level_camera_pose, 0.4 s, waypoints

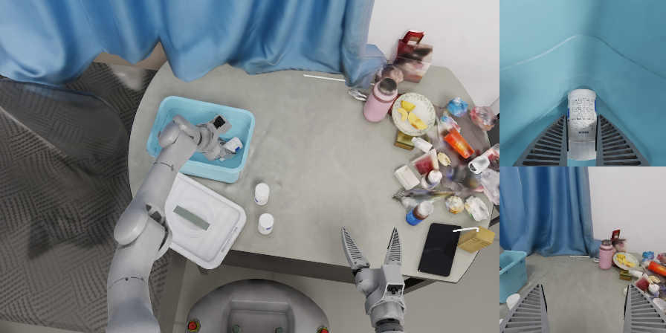R 317 1079 294, 2 34 94, 100 1 -3, 119. L -52 1343 647, 37 89 28, 61 0 -80, 44. Camera 1375, 2 92 40, 100 -2 0
R579770323502534594600501497119 L487836412537589528561500420044

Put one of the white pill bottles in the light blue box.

L487836412537589528560500420035
